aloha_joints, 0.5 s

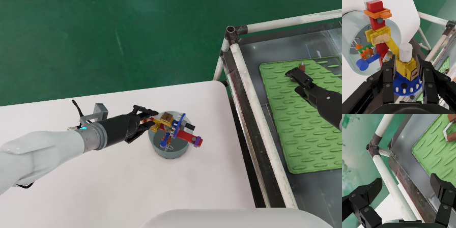R joints 79 -29 -52 77 81 38 -42, 646 -351 343, 78 22 -58, -33 -64 -69, 75. L joints -115 56 135 -82 139 -1 108, 568 59 233, 50 -52 -69, 65 -30 70, 32. Camera 235 -3 1037, 40 1 -92, 2 -100 0
[-2.012, 0.980, 2.364, -1.433, 2.424, -0.024, 1.893, 0.33, 1.374, -0.501, -0.899, 1.342, 1.412, 0.659, -0.733, 0.78]

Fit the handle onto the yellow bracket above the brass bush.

[-2.012, 0.980, 2.364, -1.433, 2.424, -0.024, 1.893, 0.34, 1.198, -0.614, -0.887, 1.345, 0.730, 0.499, -0.514, 0.78]
